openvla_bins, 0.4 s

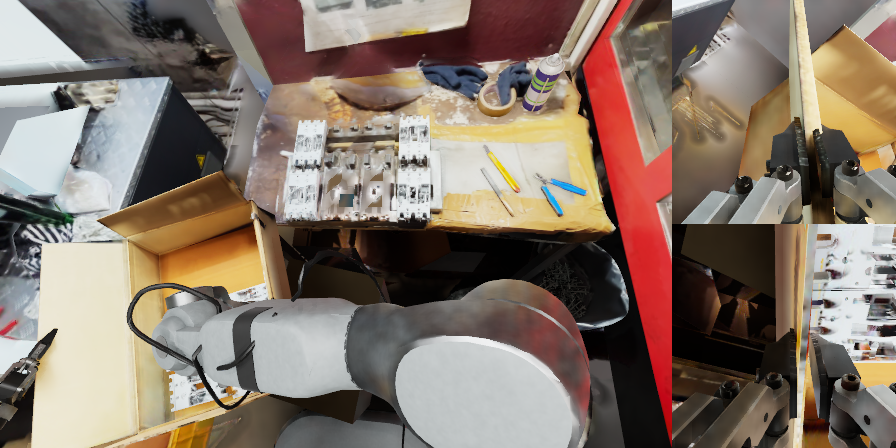R -135 176 729, 11 9 99, -95 30 8, 11. L -544 212 658, 14 -71 69, 58 -51 -64, 4. Camera 848, -19 -37 -91

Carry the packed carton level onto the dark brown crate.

132 149 158 122 130 128 0 134 147 155 127 123 130 0
